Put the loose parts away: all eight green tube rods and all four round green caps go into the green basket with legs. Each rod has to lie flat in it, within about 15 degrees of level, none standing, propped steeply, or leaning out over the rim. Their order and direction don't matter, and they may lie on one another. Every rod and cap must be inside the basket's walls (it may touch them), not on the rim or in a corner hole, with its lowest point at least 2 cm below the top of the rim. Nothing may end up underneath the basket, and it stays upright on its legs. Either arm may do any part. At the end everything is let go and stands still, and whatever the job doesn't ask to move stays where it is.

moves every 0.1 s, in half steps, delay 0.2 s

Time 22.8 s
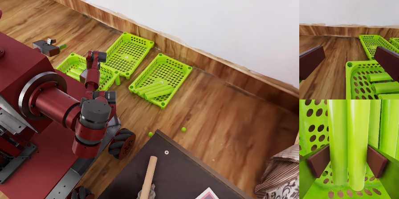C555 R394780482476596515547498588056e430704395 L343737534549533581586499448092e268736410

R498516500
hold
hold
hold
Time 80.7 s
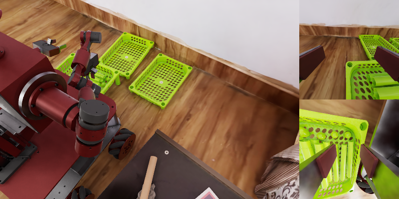C555 R403752463495597477463477410042e415683402 L343737534549533581586499448092e268736410

hold
hold
hold
hold
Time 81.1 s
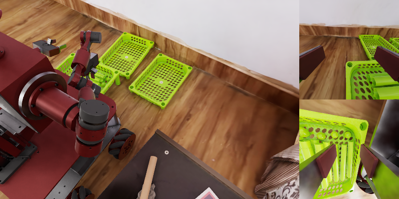C555 R403752463495597477463477410042e415683402 L343737534549533581586499448092e268736410

hold
hold
hold
hold
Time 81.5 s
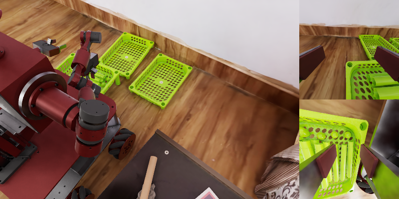C555 R403752463495597477463477410042e415683402 L343737534549533581586499448092e268736410

done
